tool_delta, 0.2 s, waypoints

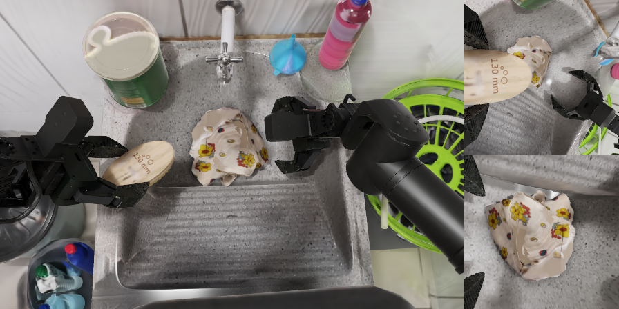R 85 913 288, -46 88 14, -8 -20 98, 95. L -161 726 176, 57 79 23, 56 -17 -81, 69. Camera 822, 0 96 27, 100 0 0

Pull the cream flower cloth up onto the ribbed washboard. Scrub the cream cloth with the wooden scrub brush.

R500500501499500500500 L487507511500498496459
